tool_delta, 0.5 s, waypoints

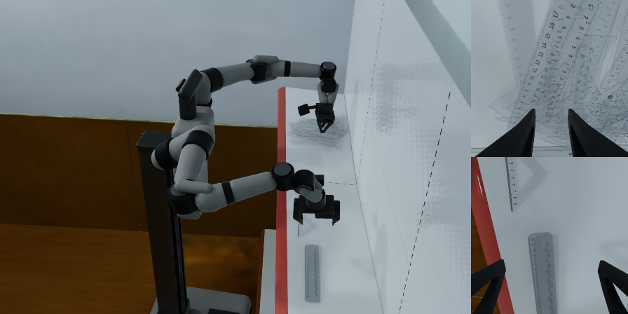R 250 1052 1191, 16 96 22, 98 -12 -17, 89. L 358 1106 1828, -3 99 11, 0 -11 99, 32. Base. Camera 1170, 0 56 83, 100 0 0

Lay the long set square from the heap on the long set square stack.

R500500500 L517453485499500477492 B500500500
